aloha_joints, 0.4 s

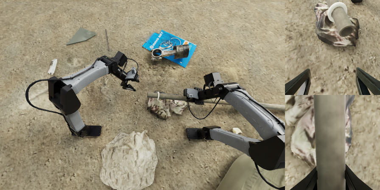R joints 8 79 51 -55 -24 -77, 226 -297 93, 4 42 -91, 100 -6 2, 33. L joints -32 121 98 -56 49 65, 302 58 130, -30 -71 -64, -95 27 15, 71. Camera 51 0 722, 30 2 -96, 2 -100 -1
[-0.562, 2.104, 1.704, -0.982, 0.863, 1.128, 0.73, 0.144, 1.374, 0.883, -0.968, -0.416, -1.346, 0.34]

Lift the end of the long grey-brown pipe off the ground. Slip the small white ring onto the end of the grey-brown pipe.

[-0.537, 2.039, 1.725, -0.985, 0.823, 1.187, 0.74, 0.161, 1.487, 0.760, -0.832, -0.297, -1.318, 0.00]
